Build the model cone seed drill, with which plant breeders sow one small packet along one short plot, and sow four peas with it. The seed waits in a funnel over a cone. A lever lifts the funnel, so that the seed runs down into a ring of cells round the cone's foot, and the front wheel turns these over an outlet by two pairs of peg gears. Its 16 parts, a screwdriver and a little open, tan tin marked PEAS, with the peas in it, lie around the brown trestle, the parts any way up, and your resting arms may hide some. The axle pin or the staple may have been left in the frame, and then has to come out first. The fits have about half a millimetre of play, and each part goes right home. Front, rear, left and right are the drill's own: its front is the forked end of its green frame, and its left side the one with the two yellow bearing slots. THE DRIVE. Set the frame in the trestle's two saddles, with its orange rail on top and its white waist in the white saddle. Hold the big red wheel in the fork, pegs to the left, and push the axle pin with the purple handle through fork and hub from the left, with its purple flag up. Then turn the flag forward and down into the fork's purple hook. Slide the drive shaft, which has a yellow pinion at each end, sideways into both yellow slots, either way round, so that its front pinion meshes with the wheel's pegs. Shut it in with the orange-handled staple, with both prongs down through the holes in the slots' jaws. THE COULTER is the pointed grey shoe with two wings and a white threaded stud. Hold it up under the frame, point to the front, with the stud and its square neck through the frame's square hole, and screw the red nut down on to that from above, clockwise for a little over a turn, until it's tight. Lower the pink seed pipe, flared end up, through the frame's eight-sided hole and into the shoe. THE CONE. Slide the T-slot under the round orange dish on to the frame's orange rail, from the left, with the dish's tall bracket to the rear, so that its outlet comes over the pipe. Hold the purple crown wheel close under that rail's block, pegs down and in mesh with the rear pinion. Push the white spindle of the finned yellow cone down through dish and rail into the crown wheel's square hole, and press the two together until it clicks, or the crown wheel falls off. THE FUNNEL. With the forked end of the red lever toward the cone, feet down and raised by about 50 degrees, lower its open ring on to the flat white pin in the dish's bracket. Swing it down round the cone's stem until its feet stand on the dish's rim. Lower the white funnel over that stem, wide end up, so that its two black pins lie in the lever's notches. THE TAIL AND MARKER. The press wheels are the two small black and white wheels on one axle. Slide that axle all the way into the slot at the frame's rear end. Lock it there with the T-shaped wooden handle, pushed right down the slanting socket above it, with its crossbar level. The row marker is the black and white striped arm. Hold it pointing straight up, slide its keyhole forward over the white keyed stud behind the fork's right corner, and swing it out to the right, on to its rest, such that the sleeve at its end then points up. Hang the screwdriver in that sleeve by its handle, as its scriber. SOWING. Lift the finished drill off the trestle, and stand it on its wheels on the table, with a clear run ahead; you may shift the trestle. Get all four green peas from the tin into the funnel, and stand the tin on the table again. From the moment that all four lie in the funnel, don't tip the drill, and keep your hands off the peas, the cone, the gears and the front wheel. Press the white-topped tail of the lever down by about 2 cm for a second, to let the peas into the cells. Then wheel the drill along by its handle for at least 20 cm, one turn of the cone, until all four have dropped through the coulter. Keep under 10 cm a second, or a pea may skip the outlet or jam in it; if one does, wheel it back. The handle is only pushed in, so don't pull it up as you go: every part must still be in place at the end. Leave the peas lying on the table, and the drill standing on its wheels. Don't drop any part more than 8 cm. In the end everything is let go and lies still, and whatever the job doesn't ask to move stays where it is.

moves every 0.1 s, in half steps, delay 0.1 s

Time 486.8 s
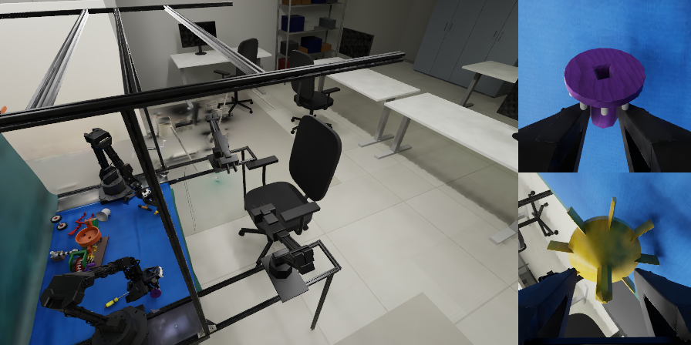C539 R348781512572557459463580546040 L384786386531595502412529463018

R498500499501500503460
R498500499501500503460
R500498500500500500475
R499500502500500500492
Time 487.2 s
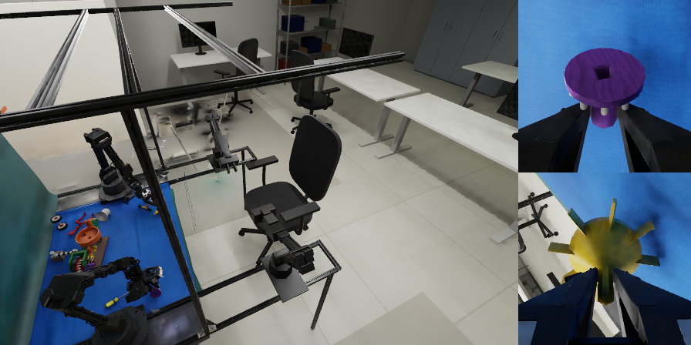C539 R348781512571557459462580547009 L384786386531595502412529463018

R499500502500500500492
R499500502500498500492
hold
hold
hold
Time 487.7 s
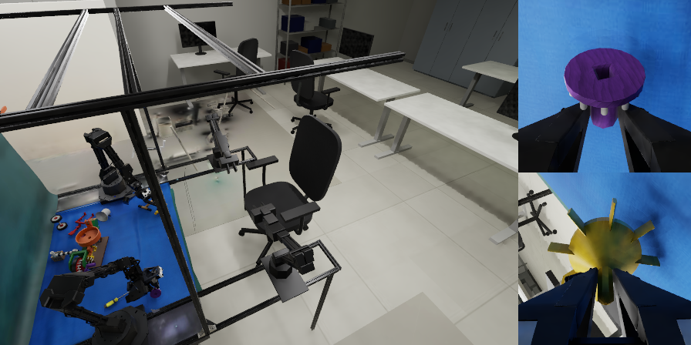C539 R348780512572557460462580546009 L384786386531595502412529463018

hold
R495498502501500503492 L498498519504492500490
R492494503502500505492 L497496539509486500490
R493492506503498508492 L499494553513480500490
R495490506503496508492 L497492558513478500490
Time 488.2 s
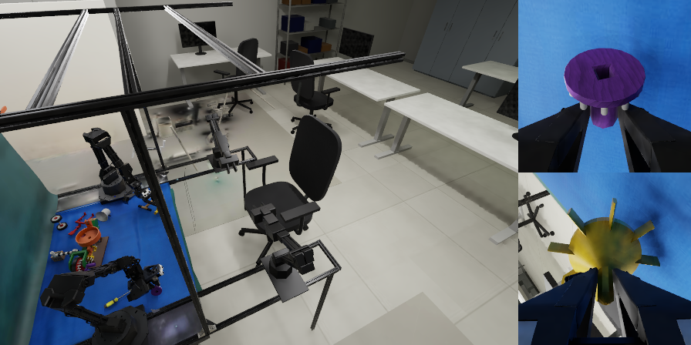C539 R347780512570559461461579547009 L384785390530595507414530459018

R517472501503496504492 L495490571516474499490
R542454495501496498492 L497488582517472497490
R546452491500496496492 L496488569515476496490
R556448489501496494492 L494488564513476495490
